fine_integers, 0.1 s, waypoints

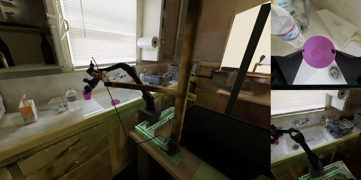R 439 362 296, 41 50 -76, 78 -63 0, 72. Camera -508 616 643, 70 -62 -35, -66 -75 1
43910,36227,29645,-24323,-11692,-9001,7153

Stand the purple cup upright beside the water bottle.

46017,38689,28957,-23552,-12710,-8737,6580
